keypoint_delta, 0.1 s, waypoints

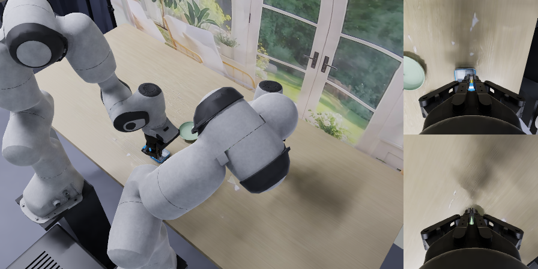R 201 1057 794, -1 100 0, -13 0 -99, 5. L -169 1085 807, -2 100 0, -64 -2 -77, 9. Camera 1122, 0 77 64, 100 0 0

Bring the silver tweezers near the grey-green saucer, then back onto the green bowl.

R502501500498499496499499506 L501496495510500509499499495
